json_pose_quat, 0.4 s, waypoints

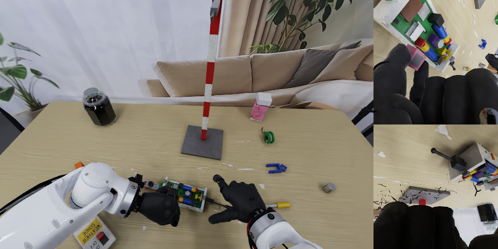R 337 -113 90, 14 64 -75, -98 17 -4, 85, tips -27 -86 212, -11 -204 208, -4 -128 129, 4 -129 100, 23 -132 101. L 337 46 59, 35 -9 -93, -24 -97 1, 19, tips -11 147 192, -1 165 183, -21 139 96, -6 135 87, 10 128 81. Camera 161 -12 621, 68 1 -74, 0 -100 -1
{"right": {"position": [0.337, -0.113, 0.090], "rotation": [0.280, -0.607, 0.713, 0.213], "gripper": 0.085, "thumb": [-0.027, -0.086, 0.212], "index": [-0.011, -0.204, 0.208], "middle": [-0.004, -0.128, 0.129], "ring": [0.004, -0.129, 0.100], "little": [0.023, -0.132, 0.101]}, "left": {"position": [0.337, 0.046, 0.059], "rotation": [0.027, 0.976, -0.117, 0.183], "gripper": 0.019, "thumb": [-0.011, 0.147, 0.192], "index": [-0.001, 0.165, 0.183], "middle": [-0.021, 0.139, 0.096], "ring": [-0.006, 0.135, 0.087], "little": [0.010, 0.128, 0.081]}}

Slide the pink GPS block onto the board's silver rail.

{"right": {"position": [0.336, -0.089, 0.083], "rotation": [0.283, -0.594, 0.720, 0.223], "gripper": 0.088, "thumb": [-0.027, -0.087, 0.212], "index": [-0.010, -0.204, 0.208]}, "left": {"position": [0.337, 0.045, 0.048], "rotation": [0.027, 0.975, -0.118, 0.184], "gripper": 0.000, "thumb": [-0.011, 0.146, 0.193]}}
